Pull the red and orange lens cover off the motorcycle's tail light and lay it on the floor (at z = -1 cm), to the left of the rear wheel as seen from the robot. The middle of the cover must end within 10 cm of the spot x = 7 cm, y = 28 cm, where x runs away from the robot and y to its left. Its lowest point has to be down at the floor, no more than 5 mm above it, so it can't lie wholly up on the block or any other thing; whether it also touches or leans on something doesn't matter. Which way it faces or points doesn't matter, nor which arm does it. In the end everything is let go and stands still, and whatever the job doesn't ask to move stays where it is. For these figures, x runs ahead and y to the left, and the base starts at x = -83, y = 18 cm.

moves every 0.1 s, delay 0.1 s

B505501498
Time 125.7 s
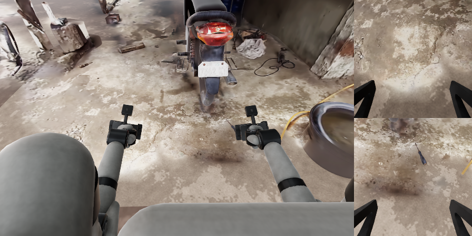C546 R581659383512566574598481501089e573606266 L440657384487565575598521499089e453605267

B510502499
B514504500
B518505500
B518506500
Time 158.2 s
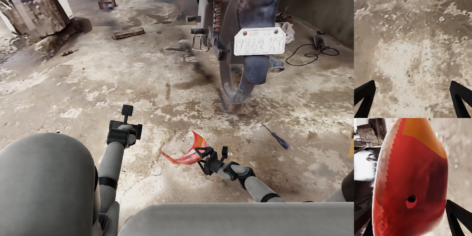C546 R522683364433529569520596479079e566605271 L440658384487565575598521499089e453605266

R500502500500500500512
R503502497500500500510
R506502494
R511502488
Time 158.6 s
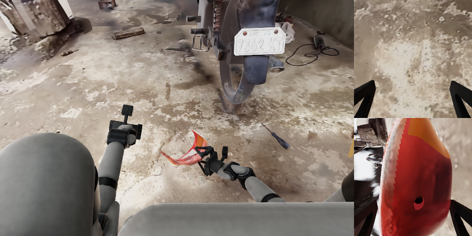C546 R523682363434529569520596480088e567606269 L440658384487565575598521499089e453605266

R514503484
R518503479
R521501476
R522494476
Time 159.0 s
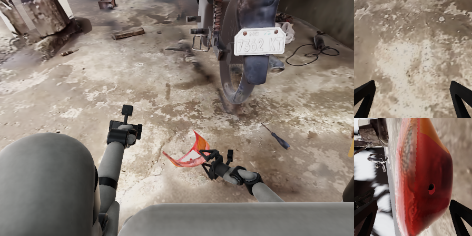C546 R529681357433528569520596480088e571608260 L440658384487565575598521499089e453605266

R522490476
R519485481
R516484484
R509485490
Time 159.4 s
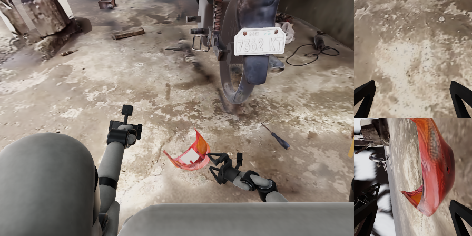C546 R535674350433528569520596480088e577609250 L440658384487565575598521499089e453605266

R507489493
R504497496
R503502497
R503504499
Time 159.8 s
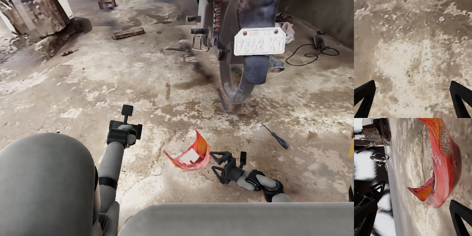C546 R536671349433528569520596480088e579609245 L440658384487565575598521499089e453605266

R503504499
R503503499
R503503499
R503504499
R501503499
R501502499
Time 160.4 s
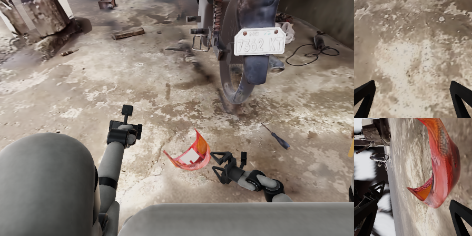C546 R536671349433529569520596479088e579609245 L440658384487565575598521499089e453605266

R501502500
R500502500
hold
hold
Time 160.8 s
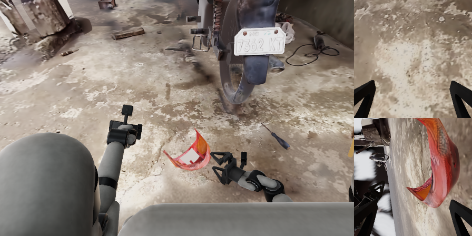C546 R536671348433529569520596479088e579609245 L440658384487565575598521499089e453605266

hold
hold
hold
hold
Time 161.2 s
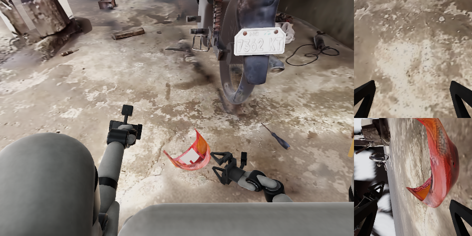C546 R536671348433529569520596479088e579609245 L440658384487565575598521499089e453605266

hold
hold
hold
hold
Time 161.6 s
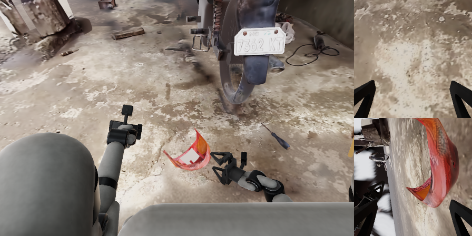C546 R536671348433529569520596479088e579609245 L440658384487565575598521499089e453605266

done
